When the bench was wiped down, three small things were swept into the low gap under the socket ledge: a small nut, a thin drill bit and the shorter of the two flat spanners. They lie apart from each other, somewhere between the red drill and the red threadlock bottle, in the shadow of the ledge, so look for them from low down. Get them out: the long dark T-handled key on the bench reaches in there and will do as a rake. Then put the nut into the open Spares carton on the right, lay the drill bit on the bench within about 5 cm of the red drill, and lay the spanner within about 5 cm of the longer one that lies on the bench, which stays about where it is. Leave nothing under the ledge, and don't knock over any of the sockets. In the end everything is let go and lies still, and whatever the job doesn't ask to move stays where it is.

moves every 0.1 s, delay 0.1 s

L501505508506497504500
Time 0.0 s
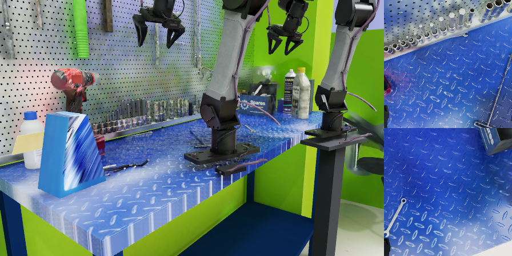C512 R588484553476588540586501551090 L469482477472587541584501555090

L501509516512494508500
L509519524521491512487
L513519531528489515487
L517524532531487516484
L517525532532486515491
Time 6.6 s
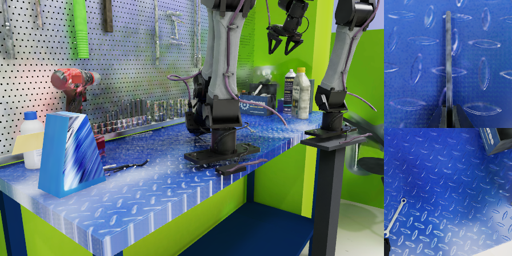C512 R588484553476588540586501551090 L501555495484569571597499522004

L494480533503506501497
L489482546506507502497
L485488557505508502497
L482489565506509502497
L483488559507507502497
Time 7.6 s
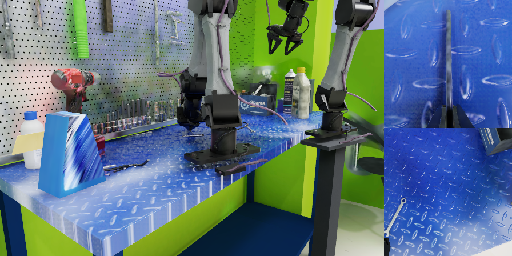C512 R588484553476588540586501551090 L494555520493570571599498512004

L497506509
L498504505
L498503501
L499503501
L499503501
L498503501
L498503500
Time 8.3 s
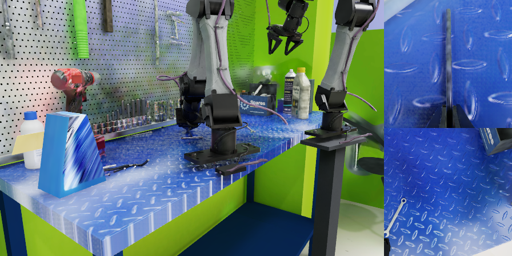C512 R588484553476588540586501551090 L493556524492568573599499511004

L499503499
L500503498
L500503498
L499503498
L499503498
L499503498
L500503497
L500503497
L500502498
L500502497
L501503497
L500502498
L500502498
L500502498
L501502498
L500502498
L500501498
hold
L500503503498500499497
L499504508
L499504513
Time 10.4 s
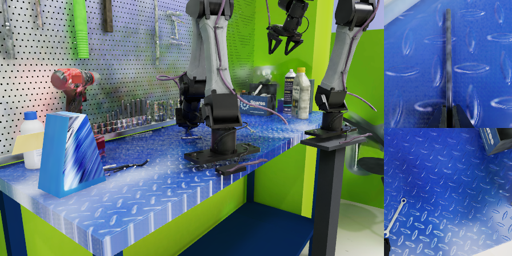C512 R588484553476588540586501551090 L493556525492568573599499513004

L499504514
L501503515
L502503515
L503503516498502499497
L503503516498502499497
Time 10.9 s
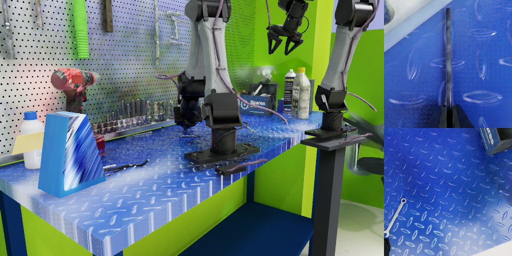C512 R588484553476588540586501551090 L490556531490569572599499515004

L503503516499502499497
L503503515499502499497
L503503516499503499497
L503503517499503499497
L506503518499503499497
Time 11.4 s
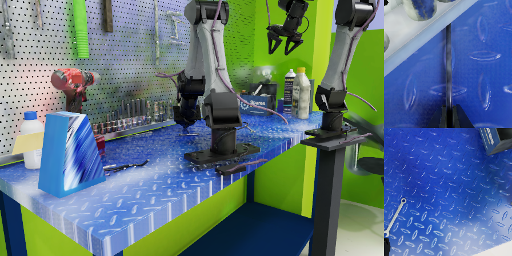C512 R588484553476588540586501551090 L490556537490570571599499515004

L509503519500503499497
L514503521500504499497
L517503523500504499497
L519503525500504499497
L518503525500504499497
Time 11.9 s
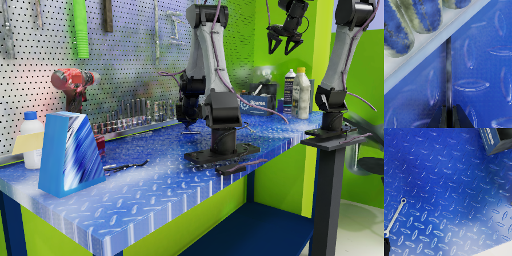C512 R588484553476588540586501551090 L493556544491570570599500512004

L518503524500505499497
L518504524501505499497
L518504524501505499497
L519504525501505499497
L521502525501504499497
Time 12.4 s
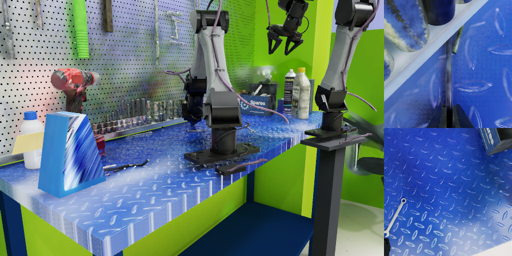C512 R588484553476588540586501551090 L498556553495571570600499508004

L522501524502504499497
L527500517503504499497
L531499511503505499497
L536499506503506499497
L540499504503507499497
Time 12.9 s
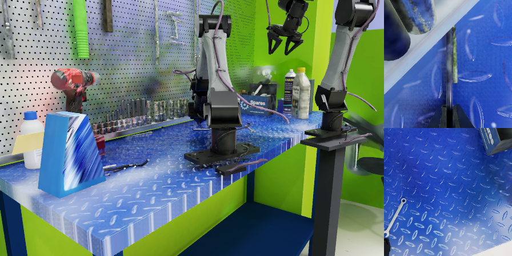C512 R588484553476588540586501551090 L507556559495570571600501506004

L541500503503507498497
L540500501502507498497
L539500501502507498497
L539500500502508498497
L526495497500508498497
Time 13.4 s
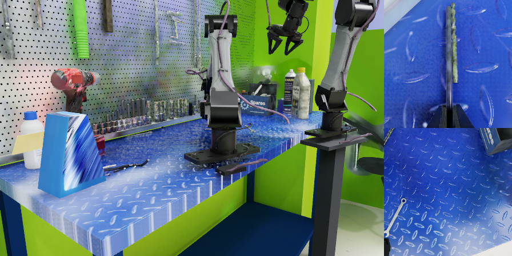C512 R588484553476588540586501551090 L520556559499570572600501501004

L512490494499507498497
L499485489499505498497
L494479485500503497497
L485475479504498498497
L476473477509493498497
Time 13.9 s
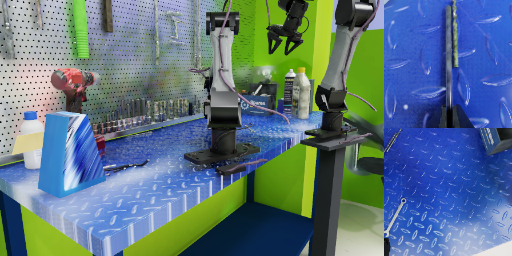C512 R588484553476588540586501551090 L521555555500573569600501499004

L468474467511489499497
L463474462512487499497
L459474458511486500497
L458474458512486500497
L459475459512486500497
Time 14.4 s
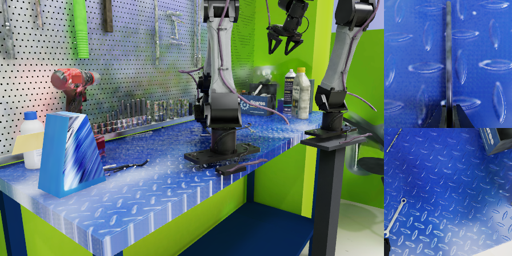C512 R588484553476588540586501551090 L506556529488575565599501517005

L460476459512487501497
L462478460511488501497
L462480460510490501497
L463481463510491502497
L465482464510492502497
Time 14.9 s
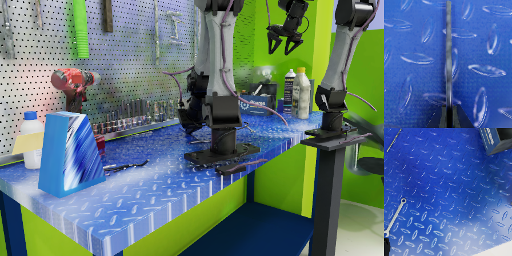C512 R588484553476588540586501551090 L492556506476575562593500536005

L472482477510494503497
L477482488510496504497
L482483507512500505497
L483485517513501506497
L488494520510503504497
